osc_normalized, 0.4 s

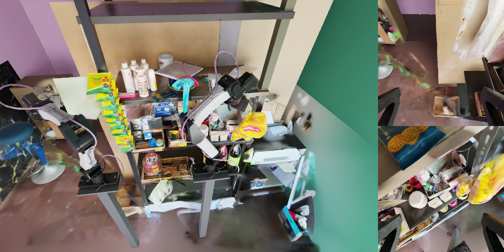R 144 -437 763, 65 -26 -71, -53 -83 -18, 89. L 273 470 692, 83 -2 -56, -1 -100 3, 90. Camera -606 -110 1281, 75 -10 -65, -13 -99 0

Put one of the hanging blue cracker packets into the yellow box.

[0.283, -0.118, 0.232, -0.212, -0.259, 0.529, -1.00, 0.000, 0.000, 0.000, 0.000, 0.000, 0.000, -1.00]
